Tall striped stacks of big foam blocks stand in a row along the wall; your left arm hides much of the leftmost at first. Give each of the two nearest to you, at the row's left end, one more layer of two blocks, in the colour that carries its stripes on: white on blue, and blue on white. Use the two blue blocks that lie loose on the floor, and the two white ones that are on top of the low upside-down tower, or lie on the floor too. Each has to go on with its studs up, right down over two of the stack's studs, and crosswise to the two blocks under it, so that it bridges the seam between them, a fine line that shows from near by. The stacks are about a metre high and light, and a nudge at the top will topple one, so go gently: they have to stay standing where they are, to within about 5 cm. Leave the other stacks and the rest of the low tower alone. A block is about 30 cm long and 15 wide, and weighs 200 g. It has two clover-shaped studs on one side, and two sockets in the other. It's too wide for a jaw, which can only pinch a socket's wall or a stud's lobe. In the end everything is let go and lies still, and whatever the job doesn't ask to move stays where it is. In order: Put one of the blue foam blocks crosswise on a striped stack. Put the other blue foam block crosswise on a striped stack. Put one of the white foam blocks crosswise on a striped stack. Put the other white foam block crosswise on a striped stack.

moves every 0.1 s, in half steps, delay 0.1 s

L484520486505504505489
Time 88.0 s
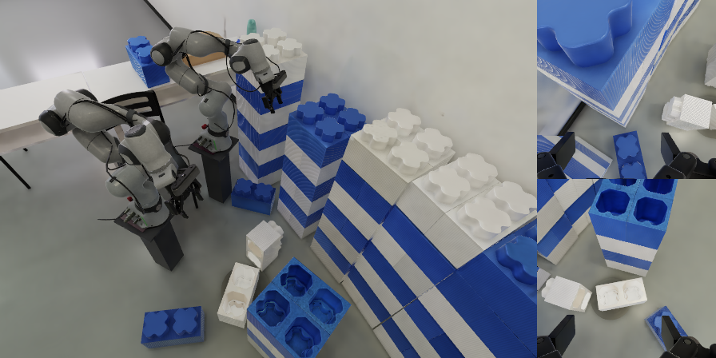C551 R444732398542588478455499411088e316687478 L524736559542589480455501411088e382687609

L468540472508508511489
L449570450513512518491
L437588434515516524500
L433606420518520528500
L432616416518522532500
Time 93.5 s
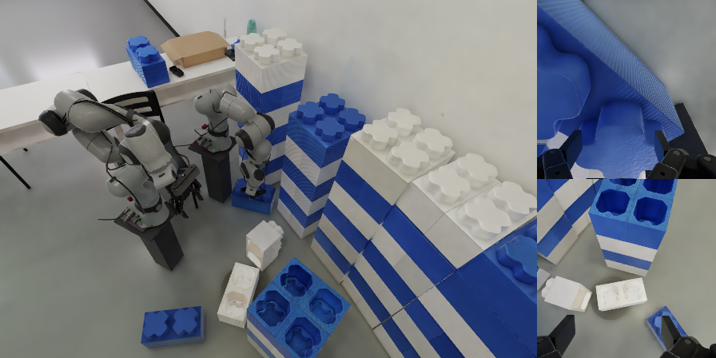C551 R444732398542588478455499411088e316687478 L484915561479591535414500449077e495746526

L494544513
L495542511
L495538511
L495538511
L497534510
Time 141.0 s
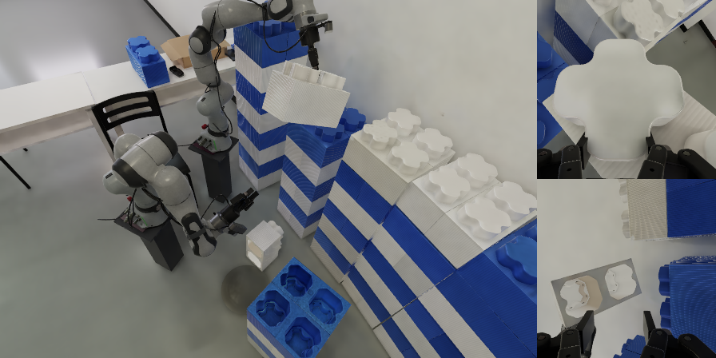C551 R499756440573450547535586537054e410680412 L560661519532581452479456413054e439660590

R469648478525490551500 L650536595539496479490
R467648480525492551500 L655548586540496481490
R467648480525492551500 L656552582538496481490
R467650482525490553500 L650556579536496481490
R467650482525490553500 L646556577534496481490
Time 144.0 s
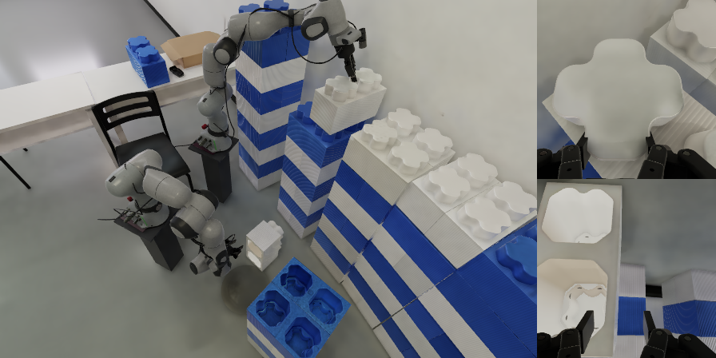C551 R477904452558549565425502566054e439752407 L607678546551585487479497402054e463663579

R510504497501508506500
R506502499501506504500
R504500503
R504500503
hold
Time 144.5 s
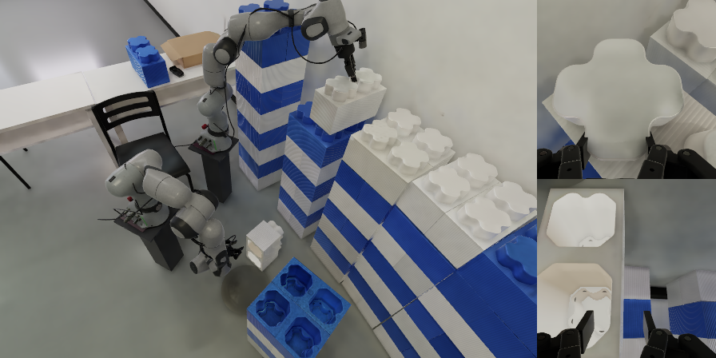C551 R478904451560550563428500569054e439752407 L607678546551585487479497402054e463663579

hold
hold
hold
R520504511 L496514499502498500490
R540510525 L494524499506498497490
R549518536 L494528501
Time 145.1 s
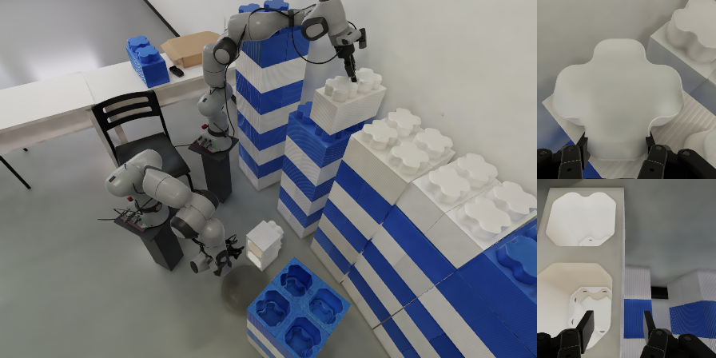C551 R479904451560550562428500569054e440752408 L607679546552585487479498402054e462663579

R550526542 L494526501
R540532541 L492522501
R531536536 L492518503
R526536529 L495520505
R524534525 L494522503
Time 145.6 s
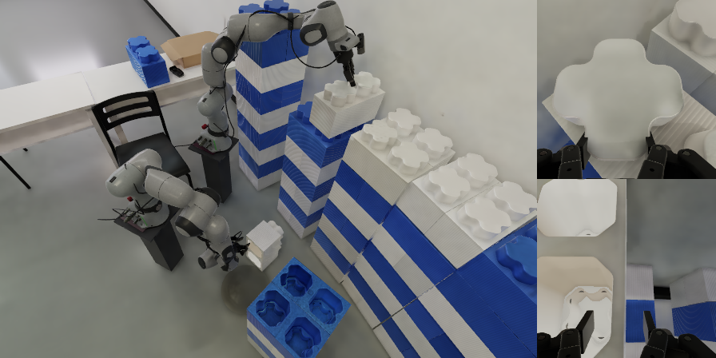C551 R487907459559550563428500569054e442755412 L607683545552585489479500402054e461663580

R523530521 L496526503
R525528521 L496528503
R523526521e508526533 L496528503
R521524519e511524535 L494528503
R514520514 L494520503
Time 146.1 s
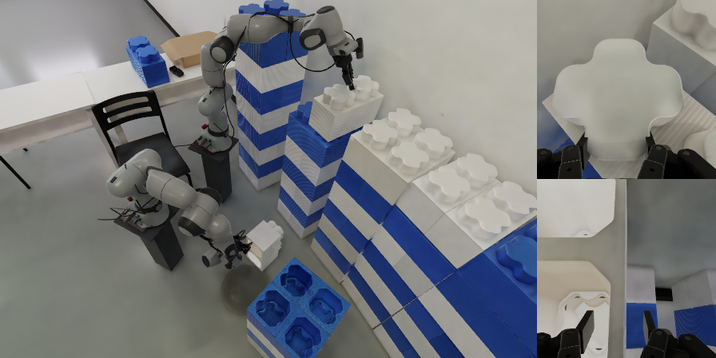C551 R491911463560550562428500569054e442760415 L607688545552585489479500402054e459662581

R507514507 L494510503
R502510498500500500460 L494502503
R497506492500500500460 L497498504
R497506492500500500460 L497498504
R497504494500498500460 L497498504
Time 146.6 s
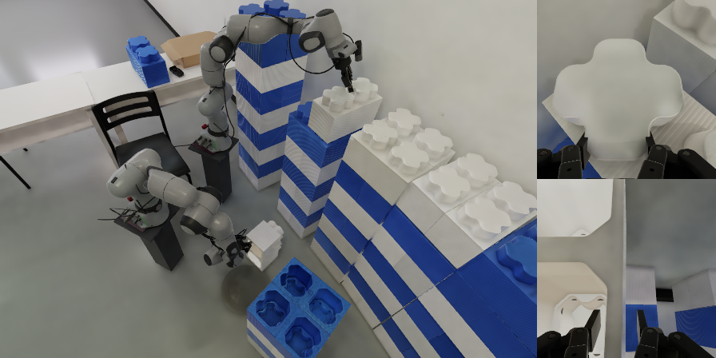C551 R493913464560550562428499570036e443761418 L607690545552585489479500402054e458662581

R497504494500498498468
R497504496500498498477
R497504496500498498486
R498504498500498498488
R498504498500498498488
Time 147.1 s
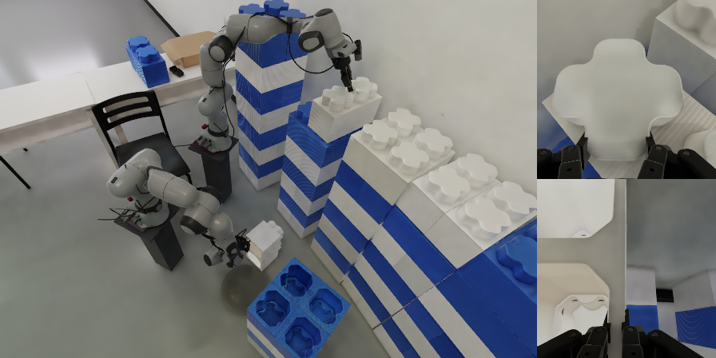C551 R493913464560550562428499570011e443761418 L606690546552584489480500402054e458662581

R498504498500500500489
hold
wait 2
R500472498 L502512500
R500440500 L502524500
R502396498496500499490 L500532500
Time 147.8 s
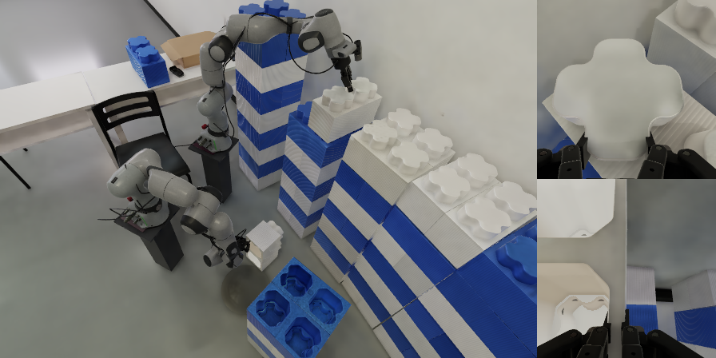C551 R492913464560550563428500569011e443760418 L607691546553584489480500402054e458662581

R505354495494498497490 L498534500
R513316488484494488490 L496526503
R518294483475490481490 L496518503
R521286479466488470490 L496510503
R521288477459486465490 L496504503
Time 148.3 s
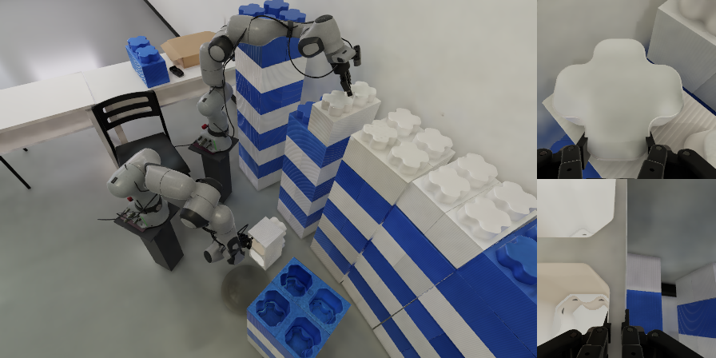C551 R497895461562551560427508568011e445744417 L607696546553584489480500402054e457662581

R519298477454484460490 L496502503498500500521
R517310478452484458490 L496502503498500502521
R520322481453484454490 L496502503498500502521
R522328483453486452490 L496502501498500502514
R524330487457486449490 L482482504498500502505
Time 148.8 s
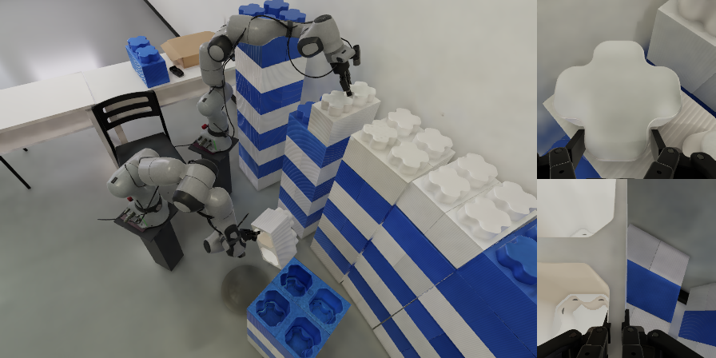C551 R506868454570550552429542556011e442718419 L607695546553584489480500402072e456662582

R527332490459488447490 L469460506
R527330492460490445490 L447426511
R529330492462492443490 L429402514
R527328494464494440490 L412390494495504509500
R527326494465496438490 L402388475491506511500
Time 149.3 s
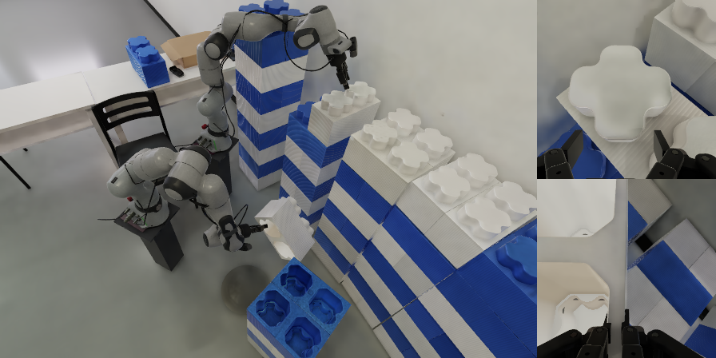C551 R516844450581537546444573539011e437703421 L600685547553584488480498402075e452661584

R526324495467498438490 L399410439482512519500
R524324495469502438490 L399430409473516526500
R522320497471504435490 L404454386466522531500
R520318501473506435490 L408468373462524533500
R519316508477508434490 L413478366460526536500
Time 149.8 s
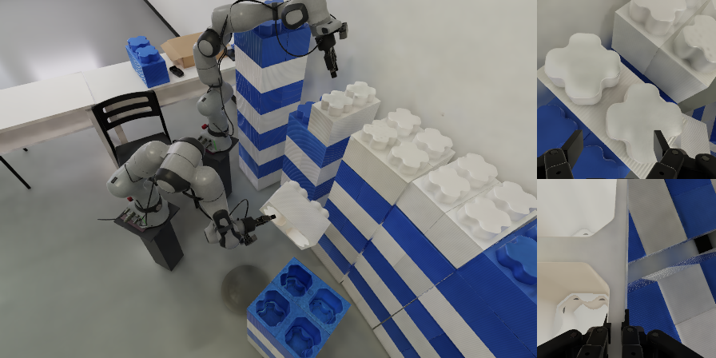C551 R526818449590511542476594526011e432695423 L581670536543586471473482405075e446660586

R518316512479510434490 L415482364460528536500
R519314518483512434490 L419484364460528536500
R517314522485512435490 L423486363460530536500
R517316524487514435490 L427486363461530538500
R518316526487516435490 L429486364461532538500
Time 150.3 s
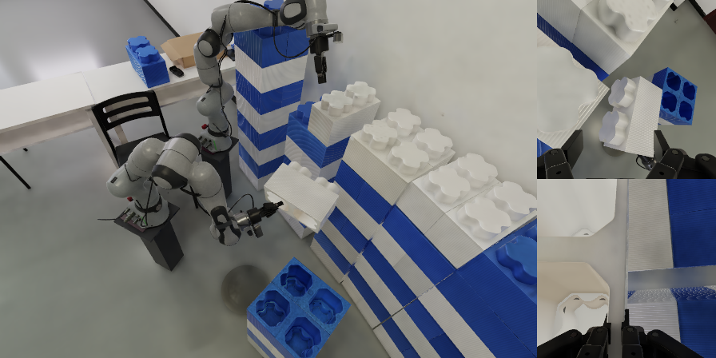C551 R533789451590478538516597518011e430691424 L563668511518581444466451420075e447660586

R518314526489518435490 L434484370463530537500
R520314528491518435490 L439484373464530535500
R516316530493518434490 L447484388468528531500
R516318532495520436490 L452484401471526526500
R512324533498520438490 L471486435480520517500
